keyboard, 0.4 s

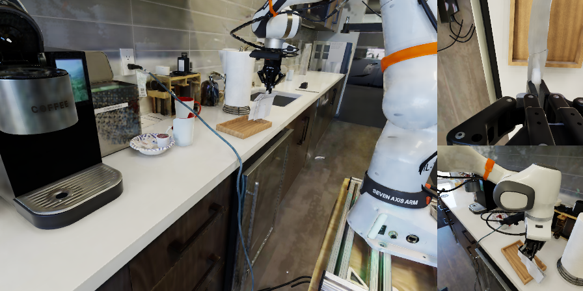R 243 204 1102, 1 100 0, -77 1 64, 9. Camera 375, 2 41 91, 100 -6 0

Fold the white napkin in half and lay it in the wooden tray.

> a25 f3 s38 x8
